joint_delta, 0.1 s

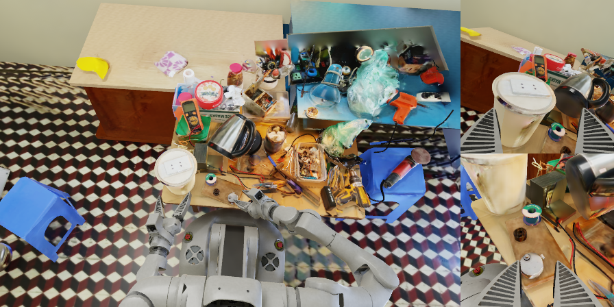R joints -58 -61 -38 -139 63 -51 -13, 426 -12 96, 45 55 -70, 78 -63 1, 50. L joints 142 -18 -9 -168 -17 31 -12, 356 252 242, 93 -2 -35, 10 -94 33, 119. Camera -15 20 1403, 45 2 -89, 8 -100 2

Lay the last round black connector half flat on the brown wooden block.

R437413540483509571523506 L500500500500500500500499
